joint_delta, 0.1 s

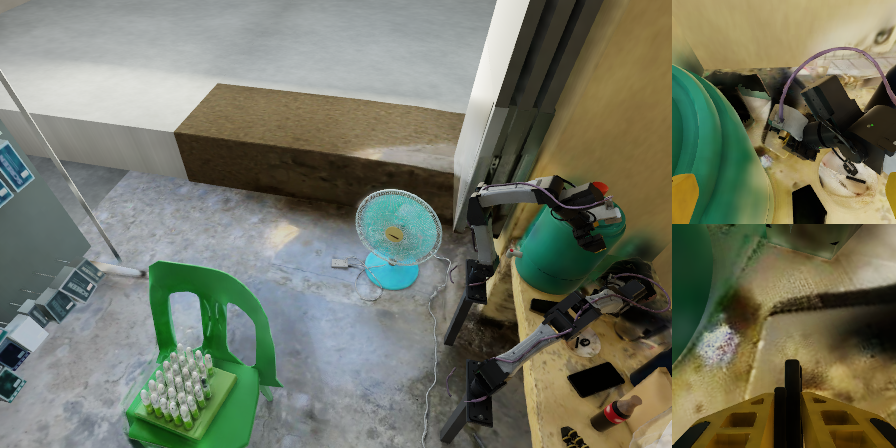R joints 38 139 117 -33 -20 -26, 437 184 57, 21 59 -78, 94 -34 -1, 13. L joints -21 67 101 -70 -18 -12, 272 178 404, 83 1 -56, 0 -100 -2, 94. Camera -363 -806 1328, -15 67 -73, 98 22 0

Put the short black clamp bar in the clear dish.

R500490490500501504487
